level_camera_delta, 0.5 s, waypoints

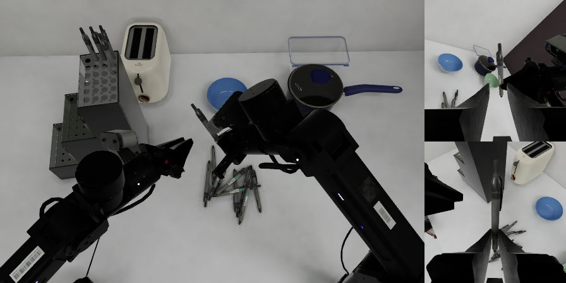R 9 589 293, -56 75 35, 59 6 80, 10. L -61 560 273, 69 24 69, 64 -66 -41, 25. Camera 902, -1 90 44, 100 1 0

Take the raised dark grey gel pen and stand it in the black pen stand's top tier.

R500499500500500500490 L544515529498500496501
